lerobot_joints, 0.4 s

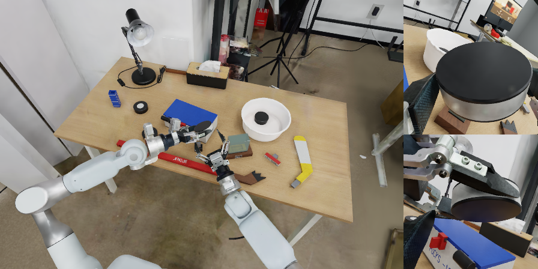R joints -97 -42 75 111 101 25 14, 594 -35 193, 73 62 28, 55 -78 30, 96. L joints 110 46 -104 -94 -154 13 -10, 620 -27 198, 68 -73 -9, -59 -61 52, 76. Camera 30 -184 952, 58 17 -79, 28 -96 0
{"right_j1.pos": -96.8, "right_j2.pos": -42.4, "right_j3.pos": 75.1, "right_j4.pos": 111.0, "right_j5.pos": 101.3, "right_j6.pos": 25.5, "right_j7.pos": 14.0, "right_grip.pos": 97, "left_j1.pos": 110.0, "left_j2.pos": 46.0, "left_j3.pos": -103.7, "left_j4.pos": -94.1, "left_j5.pos": -154.2, "left_j6.pos": 12.9, "left_j7.pos": -9.7, "left_grip.pos": 77}

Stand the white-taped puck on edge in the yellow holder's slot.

{"right_j1.pos": -99.0, "right_j2.pos": -45.1, "right_j3.pos": 77.2, "right_j4.pos": 107.8, "right_j5.pos": 102.1, "right_j6.pos": 25.4, "right_j7.pos": 14.0, "right_grip.pos": 97, "left_j1.pos": 110.0, "left_j2.pos": 46.0, "left_j3.pos": -103.7, "left_j4.pos": -94.1, "left_j5.pos": -154.2, "left_j6.pos": 12.9, "left_j7.pos": -9.7, "left_grip.pos": 35}
